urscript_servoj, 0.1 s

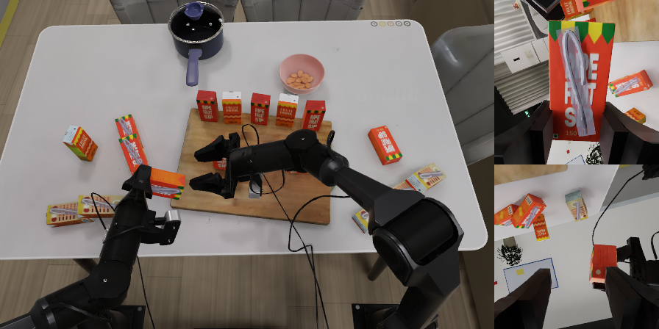R joints 32 109 -72 88 53 78, 297 99 195, -1 94 -35, -97 7 23, 55. L joints -54 54 -22 88 49 1, 265 209 218, 94 -2 -33, -30 38 -88, 41. Camera -9 -1 863, 43 0 -90, -1 -100 0
servoj([0.5597, 1.8962, -1.2511, 1.5338, 0.9332, 1.3528]) # right
rq_move(82) # right
servoj([-0.9397, 0.9405, -0.3761, 1.5352, 0.8556, 0.0164]) # left
rq_move(124) # left

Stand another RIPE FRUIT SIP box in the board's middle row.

servoj([0.5613, 1.8790, -1.2638, 1.5504, 1.0002, 1.3746]) # right
rq_move(85) # right
servoj([-0.9422, 0.9849, -0.3703, 1.6285, 0.9150, -0.0172]) # left
rq_move(143) # left
